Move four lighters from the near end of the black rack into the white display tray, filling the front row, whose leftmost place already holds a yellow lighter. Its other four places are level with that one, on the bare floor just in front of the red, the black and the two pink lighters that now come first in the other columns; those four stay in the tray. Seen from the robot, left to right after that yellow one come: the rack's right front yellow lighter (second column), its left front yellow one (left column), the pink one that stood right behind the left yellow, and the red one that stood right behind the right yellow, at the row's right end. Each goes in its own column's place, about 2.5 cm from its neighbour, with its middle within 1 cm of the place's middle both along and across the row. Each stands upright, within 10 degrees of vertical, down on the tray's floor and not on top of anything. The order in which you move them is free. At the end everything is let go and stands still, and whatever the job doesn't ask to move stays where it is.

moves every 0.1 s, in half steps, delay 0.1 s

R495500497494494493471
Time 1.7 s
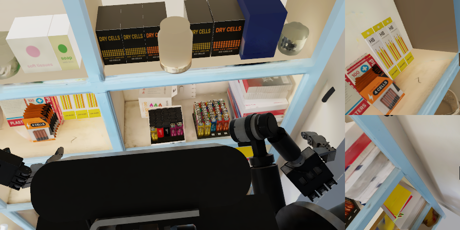C551 R604703377491536593498407536114e566691309 L375700376494535593600499507114e348685308

R490502492489488486471
R487502484485484475478e484498462
R482502481481478467473e482498453
R477498476478474462477
R478496472477474456473
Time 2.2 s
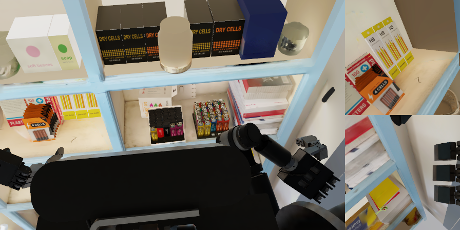C551 R600702374488549586473415545046e565692303 L375700376494536593600498507114e348685308

R478492474480474453484
R478488474482474453480
R479486476484474450500e515504446
R479482478488474449500e519504445
R473480479492472451500
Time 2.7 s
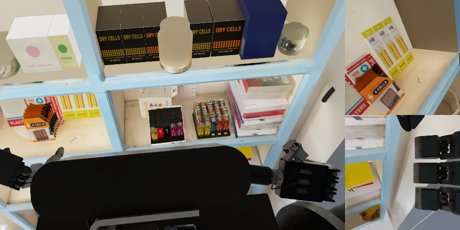C551 R595699367496567574429446545014e571694291 L375700376494535593600498507114e348685308

R472478481496470452500
R469478486497468454500
R463478491495468456500
R454484497492466459500
R449488502490462461500
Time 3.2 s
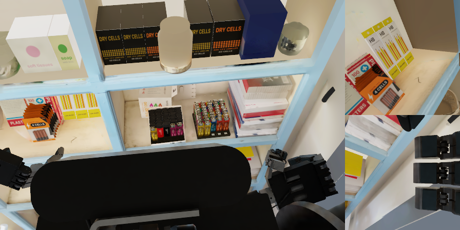C551 R585692364504569572404484521014e581696280 L375700376494535593600498507114e348685308

R446496507487462464500
R443504512481464465500
R446508517475468466500
R449510521473472467500
R452510524470474465500
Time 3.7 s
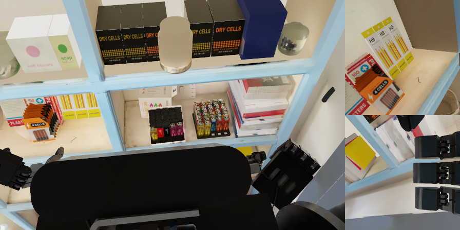C551 R570692367507579560402518488014e592697273 L375700376494535593600498507114e348685308

R454512524468476464500
R458510525468476462500
R459506527467476460500
R459506527470476461500
R456506525472476461500
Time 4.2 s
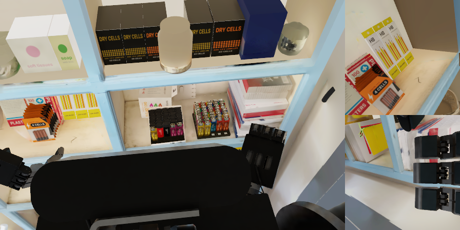C551 R558694374527588538420543458014e597696271 L375700376494535593600498507114e348685308

R454508526472474463500
R453510528471472467500
R447516531472468471500
R441518532473464477500
R438516535478460484500
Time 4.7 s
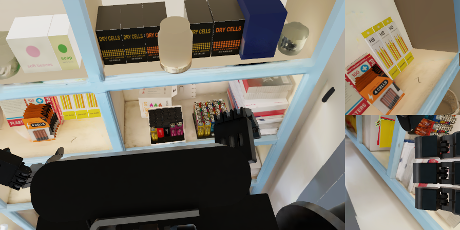C551 R545697382547584526452549428014e596696270 L375700376494535593600498507114e348685308

R436514538482458491500
R439506541489458498500
R435498544495456503500
R443492542500456502500
R450488537504458507500
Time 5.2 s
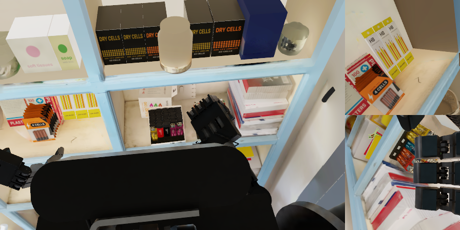C551 R529699393541584535488543410015e586694271 L375700376494535593600498507114e348685308

R460492526505464503500e505518552
R474492522506472499500e533528561
R487496515504480499500
R492498510502486500500
R497500505502494500500
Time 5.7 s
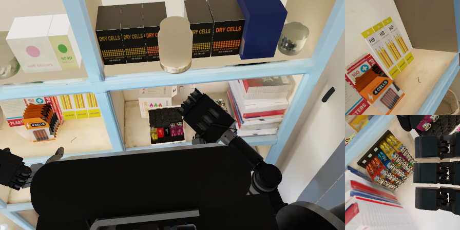C551 R520696399527585546511545411015e583696279 L375700376494535593600498507114e348685308

hold
hold
hold
hold
R506506507502498502500
R509514513503496504500
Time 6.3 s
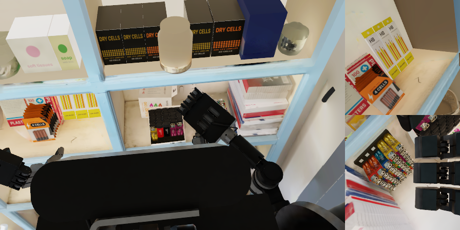C551 R520696400525584547512546412015e584696281 L375700376494535593600498507114e348685308

R515524522502494508500
R519532531502492512500
R522540536503490516500
R523540540504488518500
R522536538503490516500
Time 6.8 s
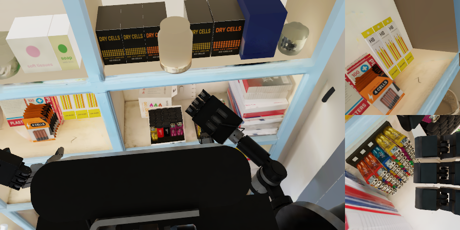C551 R525705407514585551515550414015e588698287 L375700376494535593600498507114e348685308

R522532536505492513500
R516524527504494511500
R510514520502496508500
R504506509
hold
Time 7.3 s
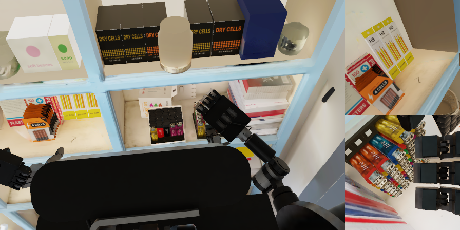C551 R529712415503584554515553417015e589698297 L375700376494535593600498507114e348685308

hold
hold
R499506504
R497512507502498500500
R499516504
R501518504
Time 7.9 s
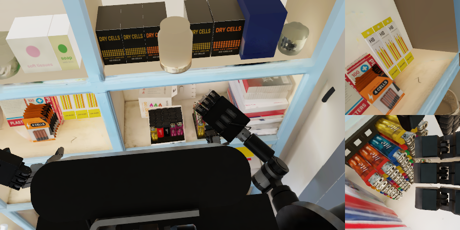C551 R529714415503584555516554417015e588698298 L375700376494535593600498507114e348685308

R500514502e480496504
R500512502e478496502
R498506500
R498502498
hold
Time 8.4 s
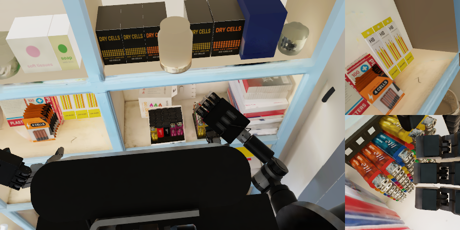C551 R529717416503583556516555418014e586698299 L375700376494535593600498507114e348685308

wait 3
R501500496
R502500491
R502500487
R502502481
R501498485e487496484
R500496490e483496487
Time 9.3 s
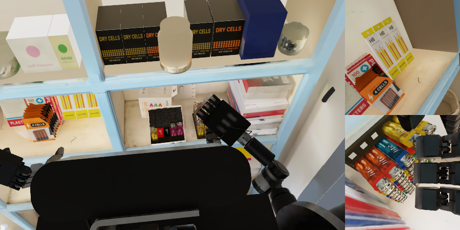C551 R530717414503583556516554418014e586698297 L375700376494535593600498507114e348685308

R499492494
R500492498
R500494498498500500507
R500498500496500499507
R502506502491502498500
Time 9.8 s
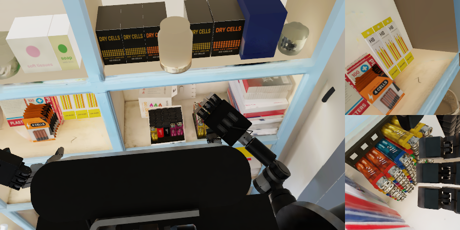C551 R530715413503584555516554417021e584697295 L375700376494535593600498507114e348685308

R502512502485502499500e489498498
R500514502489502498500e488498500
R498514500
R498506500
R500502500
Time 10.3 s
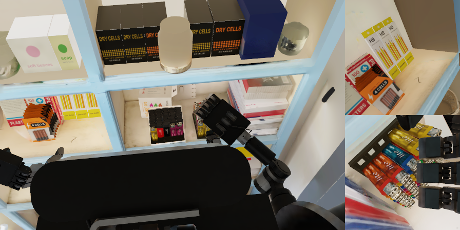C551 R530718412505588547515546413021e583697295 L375700376494535593600498507114e348685308

hold
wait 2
R500490500504500501500
R500482500506500501500
R497474505507498503493
R498468509509498502493
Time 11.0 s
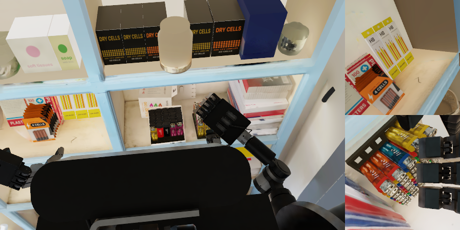C551 R529716413504586550515549414017e583697295 L375700376494535593600498507114e348685308

R497476513509500502500
R497486515506500501500
R498494509
hold
hold
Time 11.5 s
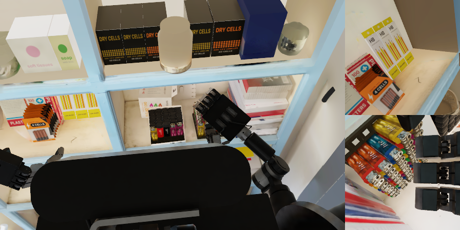C551 R528711415502584554515554417014e582697297 L375700376494535593600498507114e348685308

hold
R501508504
R501518506
R501520506
R501520504
R498516502
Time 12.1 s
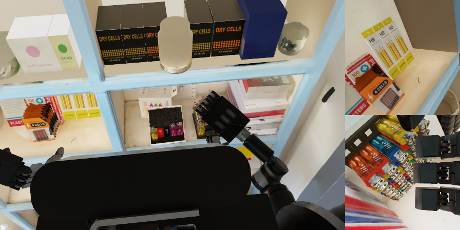C551 R529715416503584555515554417014e582697298 L375700376494535593600498507114e348685308

R498512500
R500506500
Re486496503
Re486496501
hold
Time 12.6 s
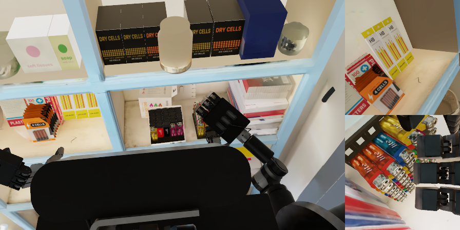C551 R529717417503583555515554417014e581697299 L375700376494535593600498507114e348685308

hold
hold
R500502500
R500504500
hold
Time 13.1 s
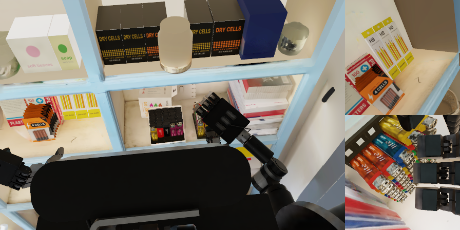C551 R529717417503583555515554417014e581696299 L375700376494535593600498507114e348685308

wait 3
R501500496
R502498489
R501498485
R501500484
R502500487
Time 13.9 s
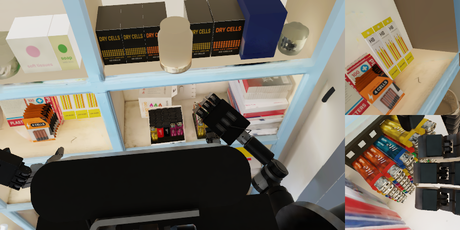C551 R529717415503583555515554418014e580696298 L375700376494535593600498507114e348685308

R500500490
R499500494e489496496
Re490496500
hold
hold
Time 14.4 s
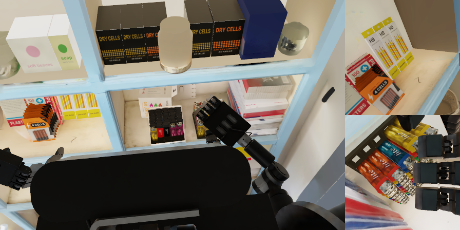C551 R529717413503584555515554417014e579696296 L375700376494535593600498507114e348685308

hold
R500492500
R498486500
R498488511
R498492519
R498498521
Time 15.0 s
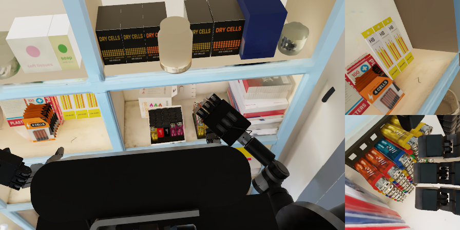C551 R529715414503584555515554417014e579696296 L375700376494535593600498507114e348685308

R498504519
R498510513
R499512504
R500508500
hold
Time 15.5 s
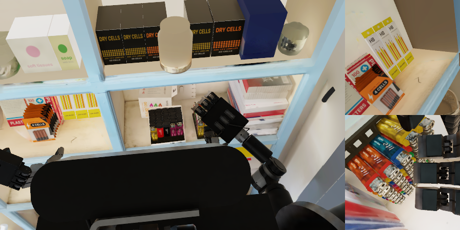C551 R528717417503584555515554417014e579696300 L375700376494535593600498507114e348685308

Re488496502
Re488496502
hold
hold
hold
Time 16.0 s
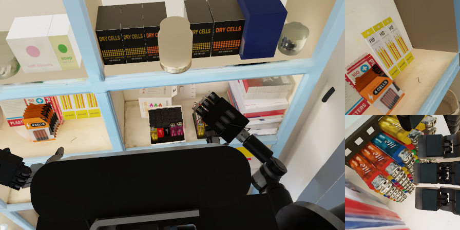C551 R529717417503583555515554417014e578696300 L375700376494535593600498507114e348685308

hold
hold
hold
hold
R500504500
R500506500
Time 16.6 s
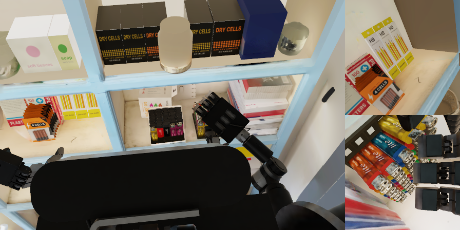C551 R529717417503583555515554417014e578696300 L375700376494535593600498507114e348685308

hold
hold
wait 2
R501500496
R502500489
R501502484
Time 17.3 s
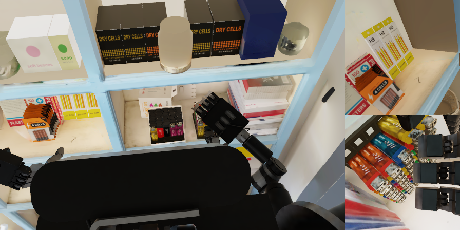C551 R529717417503583555515554417014e578696300 L375700376494535593600498507114e348685308

R502500481
R503500485
R502500487
R501500494
hold
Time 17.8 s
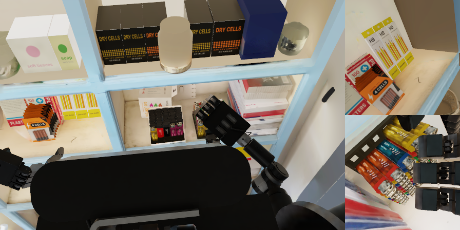C551 R529718413503583555515554417014e578696296 L375700376494535593600498507114e348685308

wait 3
R498492500
R498484502
R498488513
R498492521
R499498523
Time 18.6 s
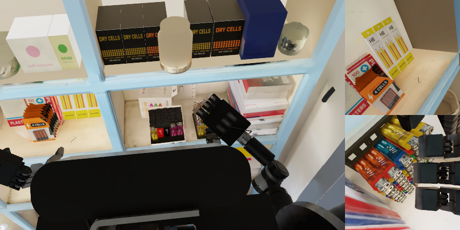C551 R529716414503584555515554417014e577695297 L375700376494535593600498507114e348685308

R499504525
R497510517
R499512506
R500508500
R500504500
